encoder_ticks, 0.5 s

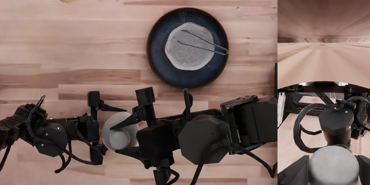R joints 13 93 57 14 0 0, -107 20 221, -21 90 -38, 98 22 -1, 41. L joints -23 130 35 79 -24 -7, -106 20 35, 4 -97 -25, 100 4 0, 70. Camera -3 -6 722, -2 -2 -100, 0 -100 2
2191,3103,2697,2204,2047,2049,41,1792,3528,2446,2948,1773,1973,70

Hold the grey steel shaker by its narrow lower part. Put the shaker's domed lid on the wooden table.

2192,3086,2727,2155,2048,2049,25,1792,3528,2447,2948,1773,1973,64
